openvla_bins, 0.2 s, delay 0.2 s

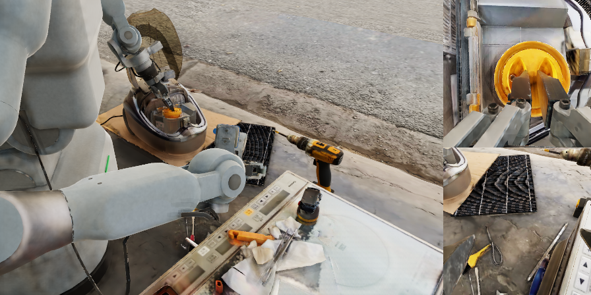R 41 43 894, 18 -1 98, 97 14 -17, 100. L -183 -140 1319, 42 72 55, 55 28 -79, 9. Camera 828, 1 -82 -58

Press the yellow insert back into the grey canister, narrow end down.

128 128 128 128 128 128 254 129 130 128 140 120 131 0
